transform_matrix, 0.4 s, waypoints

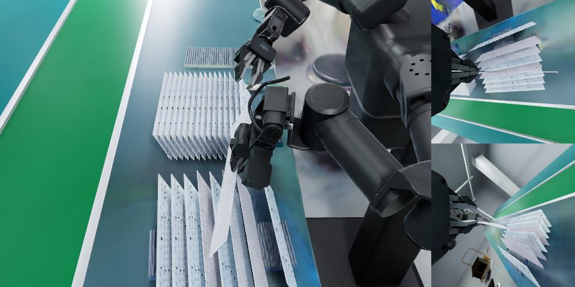R 344 7 388, 37 88 -30, -81 15 -56, 29. L 374 246 317, 29 -26 -92, 94 -10 32, 3. Camera 431 902 983, -1 -74 -67, -100 1 0
right matrix: 0.449 -0.813 0.371 0.344 -0.449 0.153 0.880 0.007 -0.772 -0.562 -0.296 0.388; gripper: 0.029
left matrix: 0.171 0.942 0.288 0.374 0.961 -0.096 -0.258 0.246 -0.215 0.321 -0.922 0.317; gripper: 0.003

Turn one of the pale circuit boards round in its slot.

right matrix: 0.448 -0.813 0.371 0.344 -0.450 0.154 0.880 0.007 -0.773 -0.561 -0.297 0.388; gripper: 0.030
left matrix: -0.069 0.996 -0.059 0.316 0.997 0.068 -0.023 0.249 -0.019 -0.061 -0.998 0.252; gripper: 0.000
